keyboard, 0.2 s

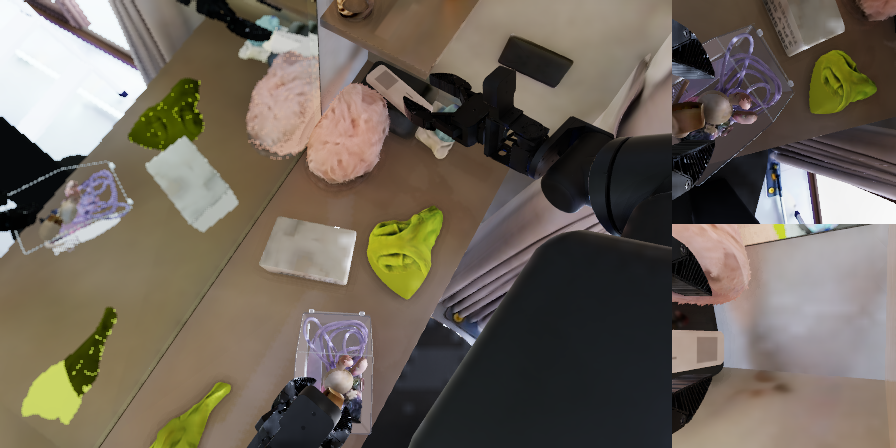R 164 774 549, -65 32 69, 73 -1 69, 69. L -18 734 -19, 35 83 43, 78 0 -63, 54. Camera 909, 0 94 33, 100 0 0

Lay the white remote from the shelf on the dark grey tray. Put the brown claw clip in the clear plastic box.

esc
